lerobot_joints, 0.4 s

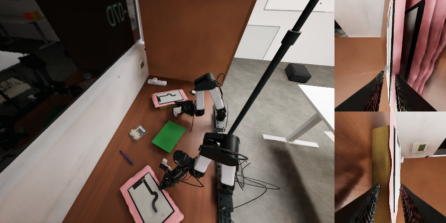R joints 8 120 20 79 45 -69, 360 -317 57, 75 -60 -26, 14 -24 96, 40. L joints -11 106 18 58 -55 63, 325 324 73, 64 71 -31, -19 -24 -95, 20. Camera 257 492 835, 15 -67 -73, -98 -21 0
{"right_j1.pos": 7.6, "right_j2.pos": 119.8, "right_j3.pos": 19.6, "right_j4.pos": 78.8, "right_j5.pos": 44.8, "right_j6.pos": -68.8, "right_grip.pos": 44, "left_j1.pos": -11.3, "left_j2.pos": 106.3, "left_j3.pos": 17.7, "left_j4.pos": 57.5, "left_j5.pos": -55.0, "left_j6.pos": 62.9, "left_grip.pos": 22}

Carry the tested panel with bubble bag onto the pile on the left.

{"right_j1.pos": 3.7, "right_j2.pos": 120.5, "right_j3.pos": 20.9, "right_j4.pos": 79.0, "right_j5.pos": 40.3, "right_j6.pos": -70.6, "right_grip.pos": 45, "left_j1.pos": -14.9, "left_j2.pos": 106.8, "left_j3.pos": 16.4, "left_j4.pos": 56.2, "left_j5.pos": -56.8, "left_j6.pos": 59.3, "left_grip.pos": 23}
